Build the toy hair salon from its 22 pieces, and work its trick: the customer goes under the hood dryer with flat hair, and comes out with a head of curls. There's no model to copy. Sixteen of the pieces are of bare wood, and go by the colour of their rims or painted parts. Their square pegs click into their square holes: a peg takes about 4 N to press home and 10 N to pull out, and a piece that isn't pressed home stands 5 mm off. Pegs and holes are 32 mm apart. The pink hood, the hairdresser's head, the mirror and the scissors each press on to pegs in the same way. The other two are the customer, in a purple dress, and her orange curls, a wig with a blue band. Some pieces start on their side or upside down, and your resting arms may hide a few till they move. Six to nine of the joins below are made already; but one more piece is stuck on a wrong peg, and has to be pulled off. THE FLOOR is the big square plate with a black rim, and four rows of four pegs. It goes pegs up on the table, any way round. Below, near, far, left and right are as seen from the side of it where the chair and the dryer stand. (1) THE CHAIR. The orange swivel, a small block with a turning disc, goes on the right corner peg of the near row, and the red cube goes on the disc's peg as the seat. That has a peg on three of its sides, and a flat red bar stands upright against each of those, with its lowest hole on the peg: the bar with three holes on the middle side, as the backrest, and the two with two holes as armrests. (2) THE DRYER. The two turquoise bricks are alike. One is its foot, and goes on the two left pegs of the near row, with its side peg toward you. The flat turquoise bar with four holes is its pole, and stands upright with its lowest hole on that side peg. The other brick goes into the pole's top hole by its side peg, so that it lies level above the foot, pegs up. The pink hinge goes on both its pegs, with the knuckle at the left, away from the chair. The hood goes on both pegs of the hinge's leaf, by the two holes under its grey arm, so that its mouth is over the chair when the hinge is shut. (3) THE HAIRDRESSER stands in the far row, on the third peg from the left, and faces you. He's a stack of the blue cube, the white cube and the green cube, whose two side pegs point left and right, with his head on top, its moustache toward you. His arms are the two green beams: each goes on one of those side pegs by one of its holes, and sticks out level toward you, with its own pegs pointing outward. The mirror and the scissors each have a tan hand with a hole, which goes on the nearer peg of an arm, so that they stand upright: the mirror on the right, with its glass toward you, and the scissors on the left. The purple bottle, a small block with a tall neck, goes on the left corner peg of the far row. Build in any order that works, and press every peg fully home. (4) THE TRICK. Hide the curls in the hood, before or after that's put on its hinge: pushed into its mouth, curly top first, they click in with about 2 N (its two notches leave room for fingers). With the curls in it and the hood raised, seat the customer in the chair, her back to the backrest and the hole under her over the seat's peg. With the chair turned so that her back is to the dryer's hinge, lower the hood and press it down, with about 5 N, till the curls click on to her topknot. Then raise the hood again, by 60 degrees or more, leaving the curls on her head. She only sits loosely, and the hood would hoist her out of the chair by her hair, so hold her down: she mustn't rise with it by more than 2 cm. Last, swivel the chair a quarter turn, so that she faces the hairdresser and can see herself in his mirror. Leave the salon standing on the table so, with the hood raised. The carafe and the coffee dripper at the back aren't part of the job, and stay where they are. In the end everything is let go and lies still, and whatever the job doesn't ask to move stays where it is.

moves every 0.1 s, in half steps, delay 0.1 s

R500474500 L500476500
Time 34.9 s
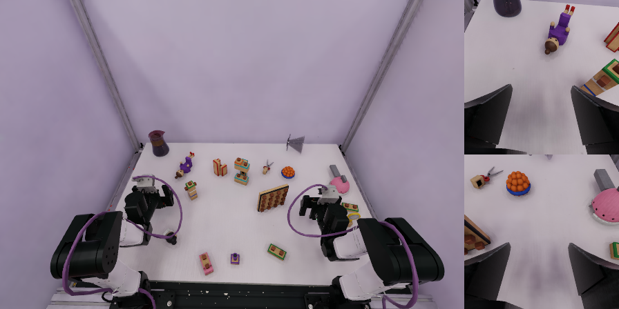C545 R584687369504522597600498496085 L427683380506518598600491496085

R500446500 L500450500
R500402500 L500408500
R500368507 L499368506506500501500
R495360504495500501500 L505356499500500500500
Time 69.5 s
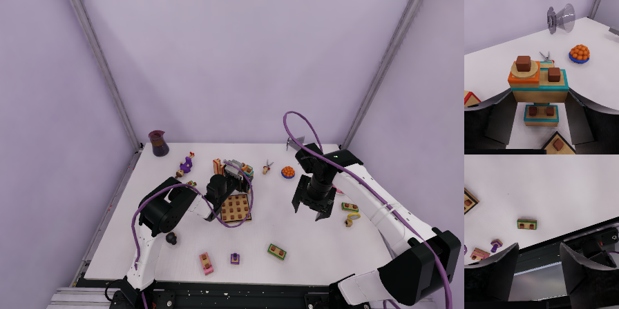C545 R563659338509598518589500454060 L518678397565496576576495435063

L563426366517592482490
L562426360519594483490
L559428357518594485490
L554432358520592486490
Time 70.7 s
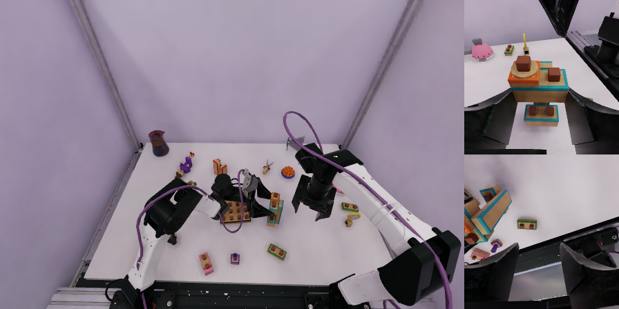C545 R563659338509598518589500454060 L542669349595487472472501404063

L511524449501532505490
L503538467499520506490
L501540482500512504490
L499524490502506501490
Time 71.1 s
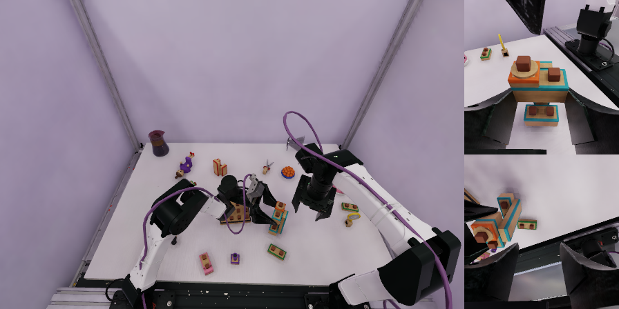C545 R563659338509598518589500454060 L544673342590490457457501410063

L501504494
L500492496505502496490
L502488497506502494490
L501490498505502496490
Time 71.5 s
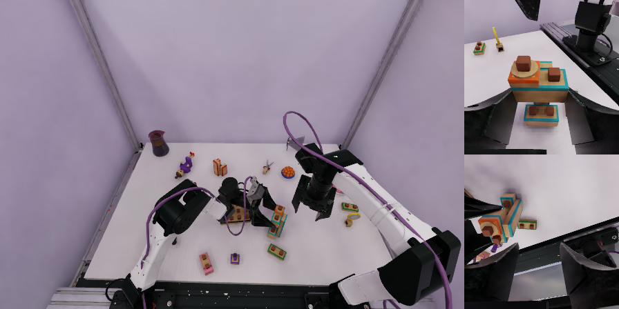C545 R563659338509598518589500454060 L544676342589491456456499410063

L501490498505500496490
L501492498
L502492497
L502492497
L502492497
L501492498
L501492498
L501492498
L501494498
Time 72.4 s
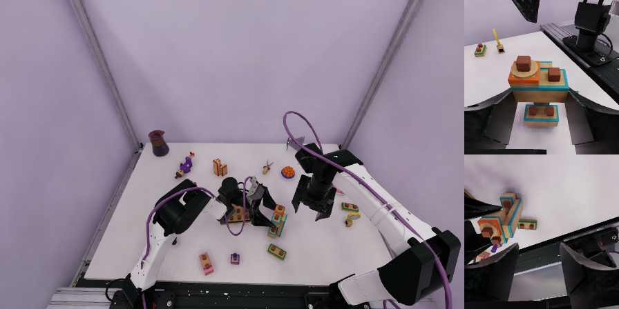C545 R563659338509598518589500454060 L544676342589490456456500410063

L501494498
L501496498
L501496498
L501496498
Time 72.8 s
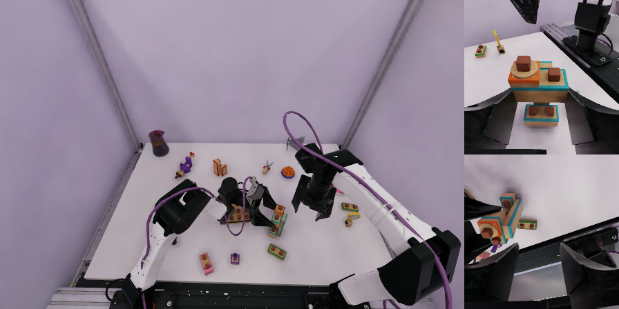C545 R563659338509598518589500454060 L544675342589490456456501410063

L501496498
L500496500
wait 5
R500500500500500500487 L500502500499500502490
R500500500500500500487 L501508503497500501490
R500500500500500500491 L501512503
L501516503
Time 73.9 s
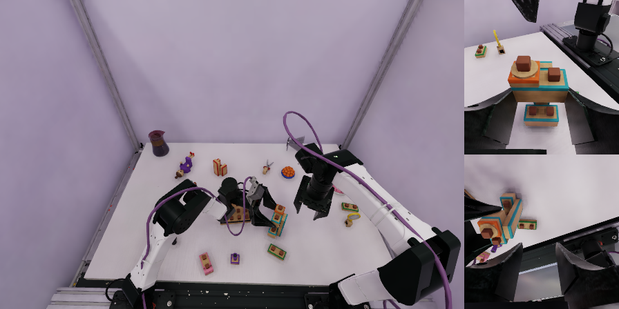C545 R563659338509598518589500454048 L544675342589490456456501410063

R486500508 L501522503
R472500516 L501528503495500504490
R449502528 L500532500492500507490
R432504535 L498536499491500508490
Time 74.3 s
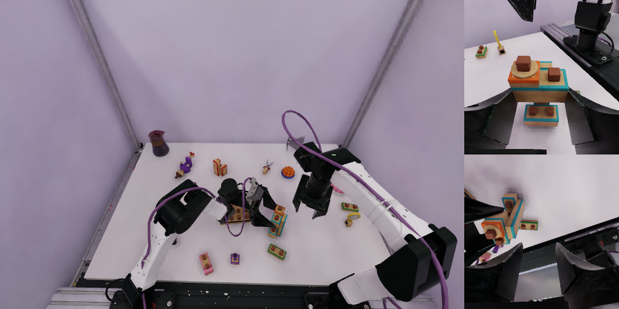C545 R562659340510598517589499454047 L544676342589490456456502410063

R423506537 L497536498490500510490
R430506534501502498500 L496538495487502511490
R452504523 L496536495487502511490
R462510518 L496536495490502510490
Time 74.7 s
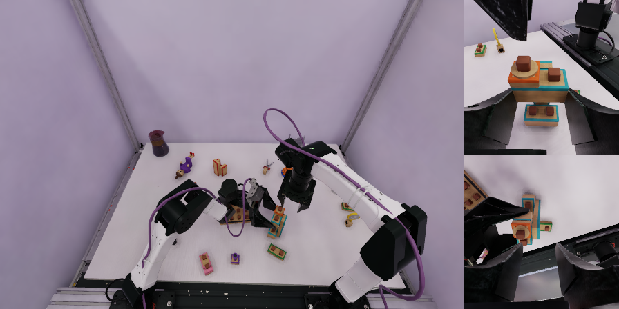C545 R551660346510598517590499456047 L544677342589490456455501410063

R472514512 L496532495490502510490
R474516513 L496526495491502508490
R478520510 L496526495491502508490
R482518511 L496526495491502508490
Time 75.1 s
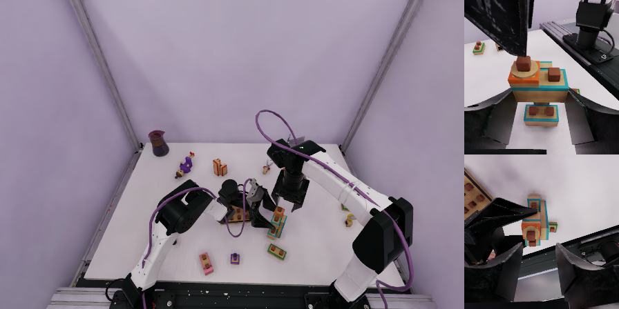C545 R547662347511598515589497455047 L544678341589490456455500410063

R486518508505500503500 L496526495491502508490
R488522505 L496526495491502508490
R491528499 L498524496491502508490
R494528499 L498522496492502507490
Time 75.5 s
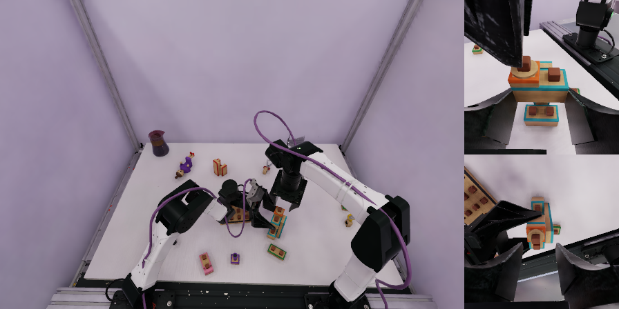C545 R546664348511598517589498454047 L544679341589490456455500410063

R494524499 L497522498492502507490
R493518500 L498522496492502507490
R494512499 L498522496492502507490
R494510499 L498522496493502508490
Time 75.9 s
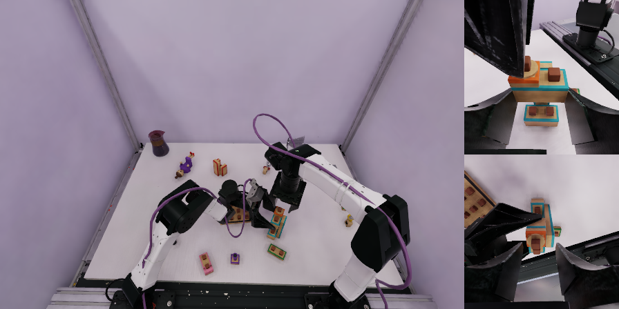C545 R546666349511598516589498454047 L544679341589490456455500410063

R495510497 L497522498492502509490
R494510494 L497522498492502509490
R494510494 L497522498491502508490
R496510495 L498522496491502508490
R496510495 L498522496492502509490
R496510495 L498522496492502509490
R494510494 L498522496492502509490
R496510495 L498522496491502508490
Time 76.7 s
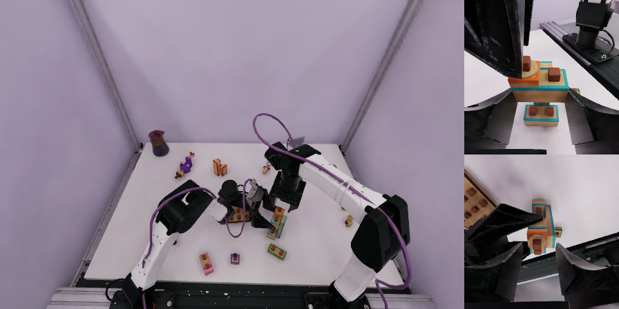C545 R546667349511598517589498454047 L544679341589490456455500410063

R496506495 L498522496491502508490
R495504497 L497520498492500507490
R496504495 L497522498493500508490
R496504495 L497522498493502508490
R496504495 L498522496493502508490
R496504495 L498522496491502508490
R496504495 L498522496491500508490
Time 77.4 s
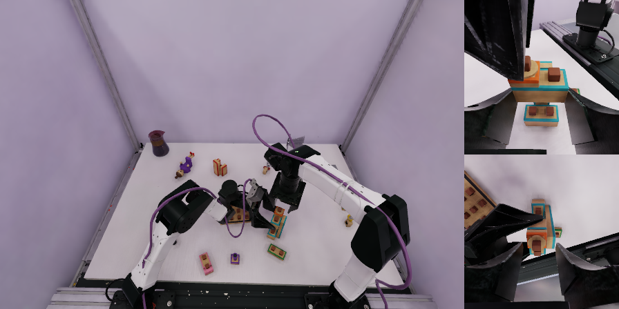C545 R546667349511598517589498454047 L544679341589490456455500410063

R497502498 L497522498491500508490
L497522498493500508490
R499496502 L497522498493502508490
L498522496492502509490
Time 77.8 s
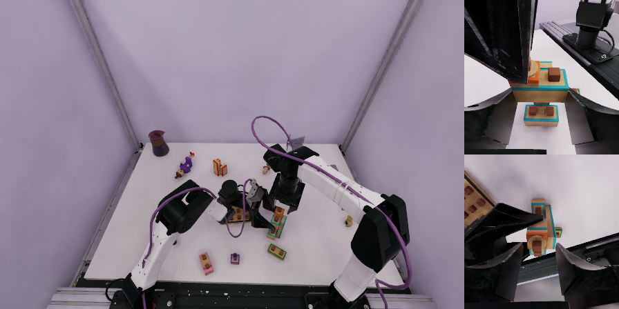C545 R545668348511598516589498455047 L544679341589490456455500410063

L498522496491502508490
L498520496492500507490
L497520498493500508490
R497500498504500500500 L497522498493500508490
R495506497 L498522496493502508490
R495510497 L498522496491502508490
R498512499 L498522496491502508490
R499508502 L497522498491500508490
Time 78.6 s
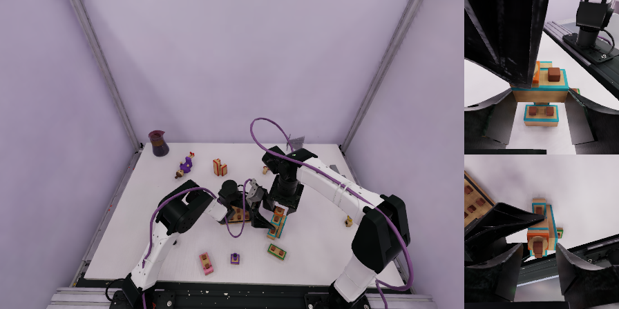C545 R545670348511598517589498455047 L544679341589490456455500410063

R501506503 L497522498493500508490
R501504503 L497522498493502508490
R501504503 L498522496491502508490
R502504501 L498522496491502508490
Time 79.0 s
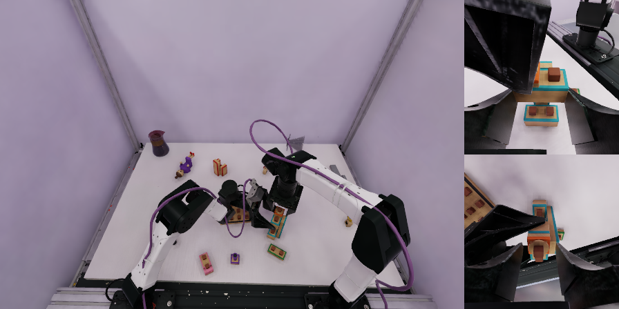C545 R544671348511598517589498455047 L544679341589490456455500410063

L498522496492502507490
L497522498493500508490
L497520498493500508490
L498522496493502508490
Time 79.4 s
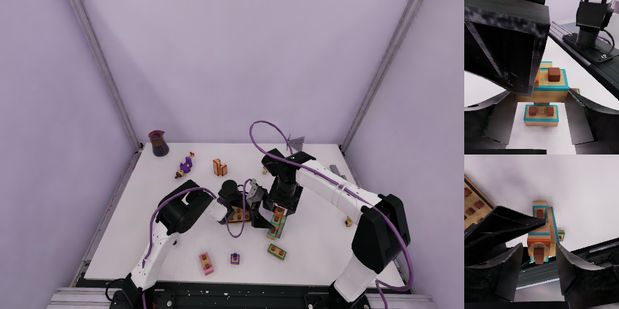C545 R544672348511598518589498455047 L544679341589490456455500410063

L498522496491502508490
L498522496491502508490
L497522498491500508490
L497522498493500508490
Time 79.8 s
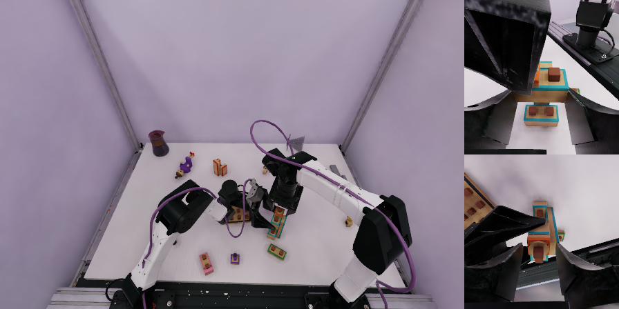C545 R545672348510598519589499455047 L544679341589490456455500410063

L498522496493502508490
L498522496493502508490
L498522496491502508490
L497522498491500508490
L497522498491500508490
L498522496493502508490
L498522496493502508490
L498522496493502508490
L497522498491500508490
L497522498491500508490
L497520498492500507490
L498520496493502508490
R500500500500500500460 L498520496493502508490
R500500500500500500460 L498522496493502508490
R500500500500500500465 L497520498493500508490
